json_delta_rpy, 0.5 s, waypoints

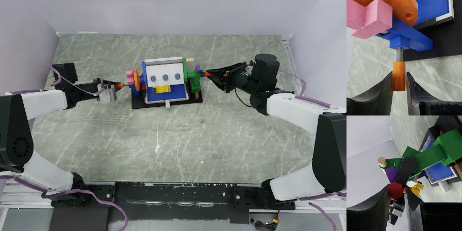R 415 -134 147, 70 57 -42, -44 -11 -89, 19. L 400 220 80, 43 -82 -38, -76 -10 -64, 17. Camera 1 -1 720, 39 1 -92, 1 -100 0

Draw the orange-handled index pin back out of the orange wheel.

{"right": {"position": {"x": -12.7, "y": -3.5, "z": -24.2}, "rotation": {"roll": -1.4, "pitch": 4.9, "yaw": -0.2}, "grip": 0.14}, "left": {"position": {"x": 0.7, "y": -0.7, "z": 0.1}, "rotation": {"roll": 0.2, "pitch": -0.8, "yaw": 0.3}, "grip": 0.15}}
